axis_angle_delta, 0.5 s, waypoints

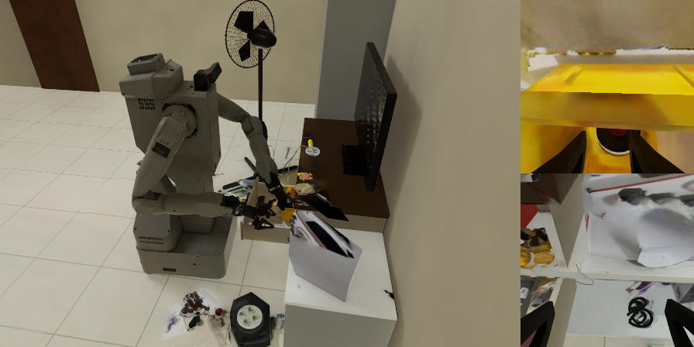R 448 -257 536, 94 -2 -35, -2 -100 1, 89. L 535 28 359, 53 -12 -84, 14 99 -5, 33. Camera 520 -1475 1641, -9 82 -56, 99 11 0

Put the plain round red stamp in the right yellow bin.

left position: -8.0 0.8 5.7; rotation: 0.31 0.93 -0.19 21.5; gripper: 7.1
